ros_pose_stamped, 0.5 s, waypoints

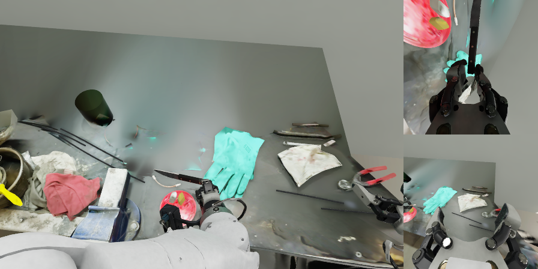R 459 -347 241, 92 26 -28, 26 -96 -5, 120. L 449 29 103, 71 24 -66, 62 23 75, 16. Camera 237 15 738, 50 6 -86, 11 -99 0
right_pose: {position: {x: 0.4591, y: -0.3472, z: 0.2408}, orientation: {x: -0.796, y: -0.091, z: -0.591, w: 0.098}}
right_gripper: {position: 0.1202}
left_pose: {position: {x: 0.4489, y: 0.0293, z: 0.1034}, orientation: {x: 0.524, y: 0.745, z: 0.335, w: 0.243}}
left_gripper: {position: 0.0162}

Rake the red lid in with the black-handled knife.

left_pose: {position: {x: 0.4834, y: 0.0592, z: 0.0865}, orientation: {x: 0.609, y: 0.718, z: 0.323, w: 0.100}}
left_gripper: {position: 0.0000}
